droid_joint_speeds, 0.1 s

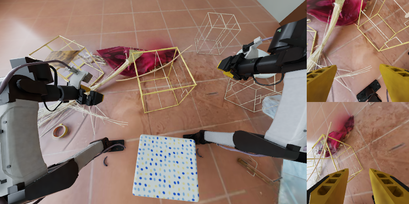R joints -15 86 113 -83 -16 18, 322 -347 348, 59 14 -80, -33 -86 -40, 43. L joints 13 75 88 -82 28 36, 268 292 278, 42 -38 -82, -50 -85 14, 94. Camera 47 24 675, 36 -5 -93, -7 -100 3

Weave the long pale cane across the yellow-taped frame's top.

[0.10, 0.29, 0.26, 0.10, -0.06, 0.53, 0.55, 0.02, -0.02, -0.12, 0.01, 0.38, 0.39, 0.00]
